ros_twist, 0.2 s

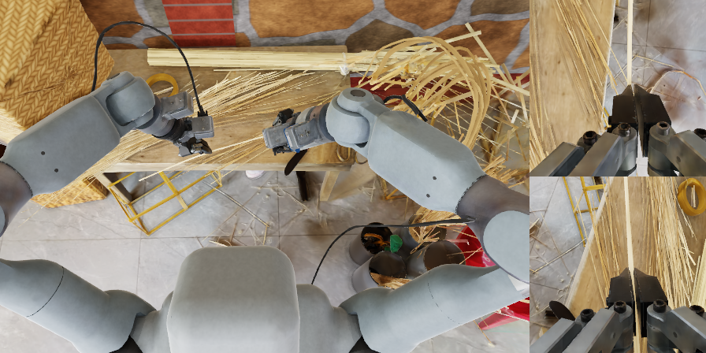R 448 -42 642, 29 52 -80, 82 30 49, 4. L 431 97 595, 5 -40 -92, -99 -11 -1, 3. Camera -8 -36 1572, 35 0 -93, -2 -100 -1

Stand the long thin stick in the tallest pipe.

right_twist: {linear: {x: -0.054, y: -0.109, z: 0.067}, angular: {x: -0.48, y: -0.03, z: 0.03}}
right_gripper: {position: 0.000}
left_twist: {linear: {x: -0.051, y: -0.132, z: 0.006}, angular: {x: -0.48, y: -0.04, z: 0.02}}
left_gripper: {position: 0.000}
